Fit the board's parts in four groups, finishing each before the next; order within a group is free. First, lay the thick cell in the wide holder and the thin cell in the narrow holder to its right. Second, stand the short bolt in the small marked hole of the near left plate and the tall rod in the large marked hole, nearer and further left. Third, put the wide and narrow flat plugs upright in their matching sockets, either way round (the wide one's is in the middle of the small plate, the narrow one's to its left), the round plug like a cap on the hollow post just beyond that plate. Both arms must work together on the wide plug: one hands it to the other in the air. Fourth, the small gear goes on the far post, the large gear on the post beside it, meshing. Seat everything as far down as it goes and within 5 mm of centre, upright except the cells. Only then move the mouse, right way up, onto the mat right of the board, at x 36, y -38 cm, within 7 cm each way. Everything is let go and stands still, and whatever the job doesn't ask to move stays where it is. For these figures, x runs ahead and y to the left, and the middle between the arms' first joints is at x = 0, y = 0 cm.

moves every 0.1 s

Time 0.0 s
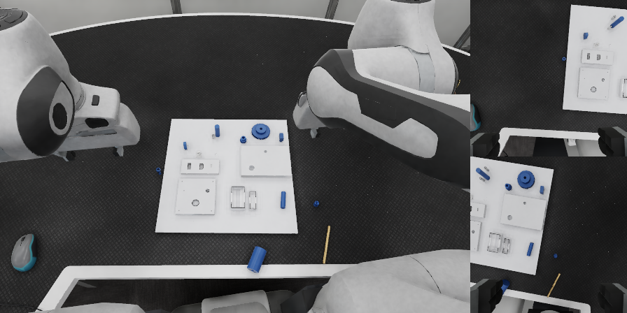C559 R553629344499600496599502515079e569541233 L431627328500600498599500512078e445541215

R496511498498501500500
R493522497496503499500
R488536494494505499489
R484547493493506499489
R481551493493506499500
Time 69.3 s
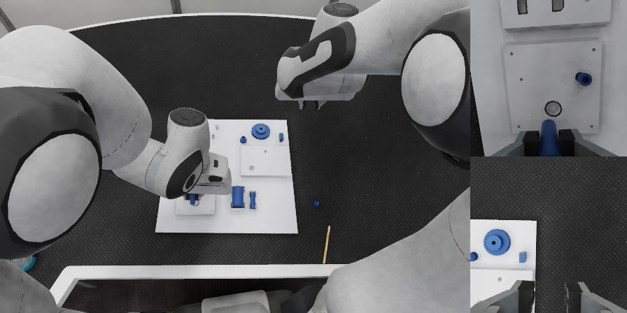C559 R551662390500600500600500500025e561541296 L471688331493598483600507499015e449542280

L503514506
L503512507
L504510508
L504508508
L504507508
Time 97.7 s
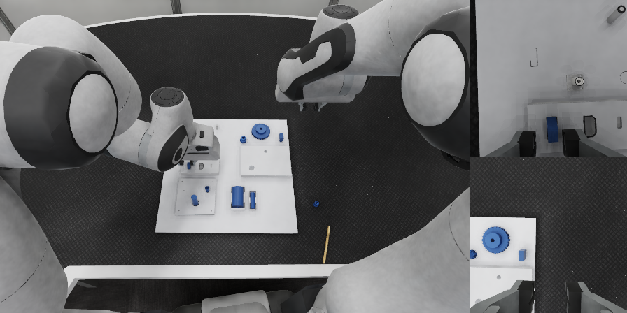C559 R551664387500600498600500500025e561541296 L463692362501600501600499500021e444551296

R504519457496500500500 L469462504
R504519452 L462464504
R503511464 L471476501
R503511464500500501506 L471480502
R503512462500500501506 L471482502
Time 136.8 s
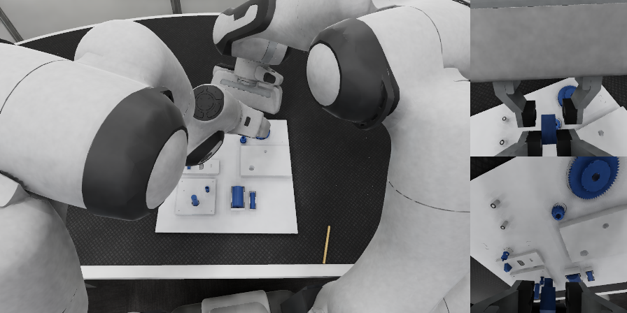C559 R502670385478578442593500464026e548560322 L501668381520585549593500463011e463550289

R509473519
R513466525 L498501499500492501490
R516461529 L495502498501485501490
R514468524 L496503497500484501490
R518468515 L497505492500480500490
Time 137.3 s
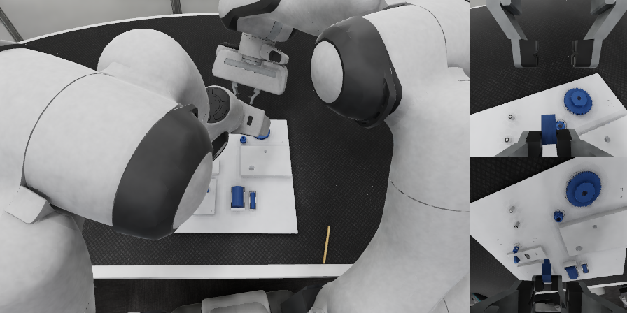C559 R505658392477578442593502464026e549560322 L500669382514584552596501472011e470551286

R522469505502501497500 L493506492500476500490
R533475496503501496500 L489506493500475501490
R543481491505501496500 L489505493500476501490
R550487486506501496500 L490505493499477501490
R554492482506500497500 L488504494499477500490
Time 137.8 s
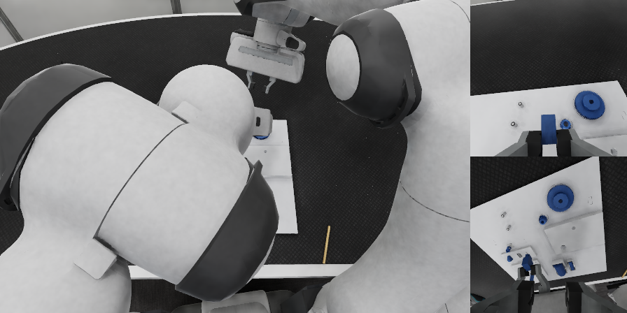C559 R517650393479581445593500464026e553555318 L498670380500584555600503496011e483554278

R554496480507500497500 L488504495500477500490
R553499481508500497500 L488504495500477501490
R552500481509500497500 L488505495500477501490
R551500481509500497500 L490505496500477501490
R551499481510500497500 L490504497500478501490
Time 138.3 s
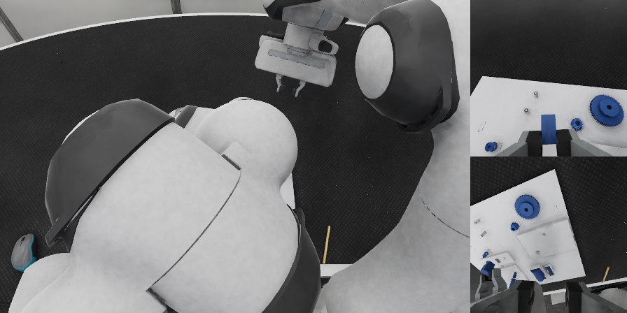C559 R534649390481584449593499464026e557550311 L495671378488584553598503517011e491557271

R551499481510500497500 L491503498501477501490
R551499482510500497500 L491502498501477501490
R551499482509500497500 L491502498501477502490
R550499482509500497500 L491503498501477502490
R550499482510500497500 L491502498501477502490
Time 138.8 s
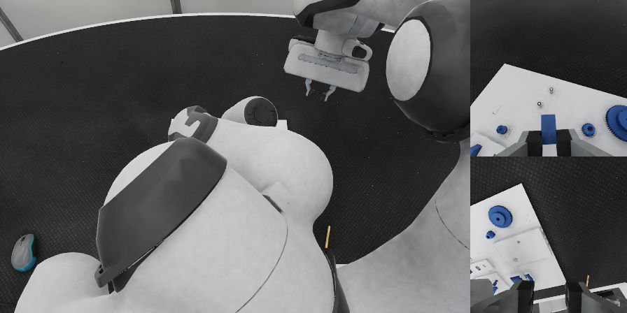C559 R554649385483588456593499463026e562544303 L493672377474584548591505542011e499563264

R550499483510500496500 L491502498501477501490
R550499483510499496500 L491502498501477501490
R550498483509499496500 L491502497501477501490
R549498483509499497500 L491501497501477502490
R549499483509500497500 L491501497501477502490
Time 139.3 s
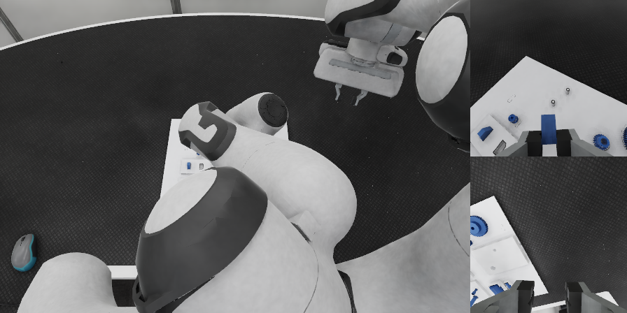C559 R571648382486591462593499463026e566541297 L491674376463583541580506560011e504567261

R550499484510500497500 L492501497501477502490
R550499484510499496500 L492501496501477501490
R549499484510499496500 L492501496501477501490
R548498484509499496500 L492501495501477501490
R548498484509499496500 L492500495500477501490
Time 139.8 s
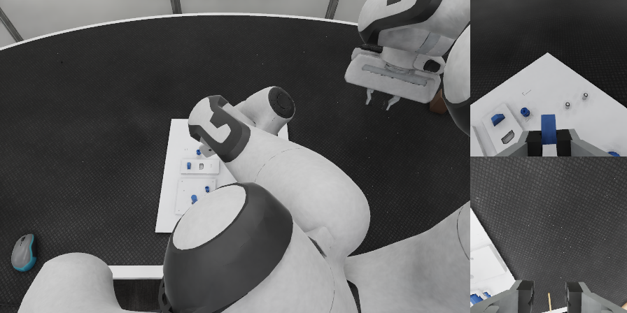C559 R591647377488595470593500463026e570539292 L488675374452583530562508578011e508573260

R548498484509499496500 L493500495500477501490
R549499485509499496500 L493500495500477501490
R549499485509499496500 L493501496501477501490
R549499485509499496500 L493501497500477501490
R548499485509499496500 L492502497500477501490
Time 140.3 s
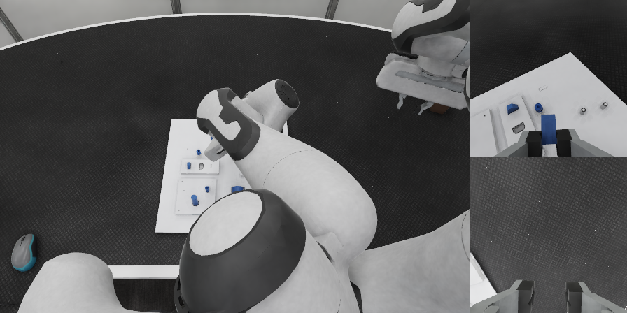C559 R609647373491597477593500463026e573539288 L486676372445582517542509590011e510576260

R548499485509499496500 L492502498500477501490
R548498486509499496500 L492502498500477500490
R548498486509499496500 L493502497500477500490
R548498486509499495500 L494502497500477500490
R548498486508499495500 L494502496499477500490
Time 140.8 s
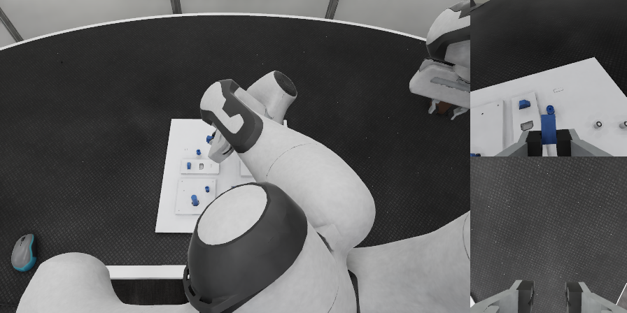C559 R627646369493599485593501463026e576538287 L483677371442581504520510597011e511579264

R549499486508499495500 L495502496499477500490
R549499487508499495500 L495503496499477500490
R550500488508499495500 L496503496499477500490
R551500489508499496500 L497504496499477500490
R550501492507499496500 L498505496499477499490
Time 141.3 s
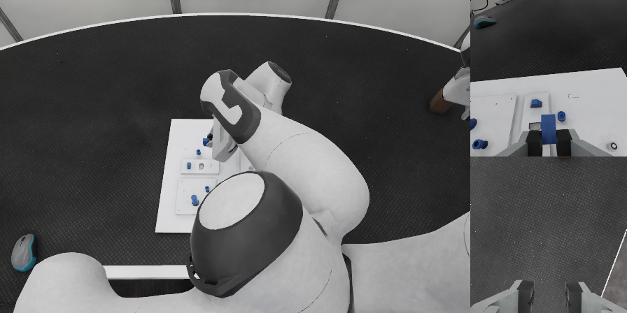C559 R645644364497600493593500463026e578539285 L481677370441580489496511599011e511582268

R549502494507500496500 L497506495499474499490
R549502496507500496500 L496506494499472499490
R536503500506500497500 L496506494498470499490
R524504503504500498500 L496506494498469499490
R514504506503500498500 L497506495498468499490
